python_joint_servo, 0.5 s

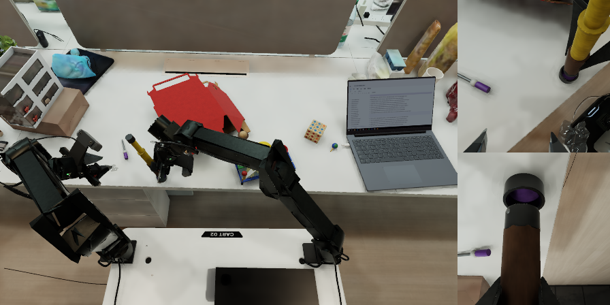R joints 61 137 122 -44 -14 156, 253 235 88, 1 57 -82, -100 2 0, 27. L joints 48 69 56 -74 46 88, 219 363 162, 53 -47 -71, -65 -76 1, 45. Camera -177 4 869, 53 -1 -85, 0 -100 2
right.servo_j([1.061, 2.388, 2.138, -0.760, -0.251, 2.718])
right.gripper.move(0.027)
left.servo_j([0.837, 1.209, 0.973, -1.284, 0.805, 1.532])
left.gripper.move(0.045)

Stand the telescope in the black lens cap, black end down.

right.servo_j([1.046, 2.304, 1.878, -0.505, -0.296, 2.723])
right.gripper.move(0.016)
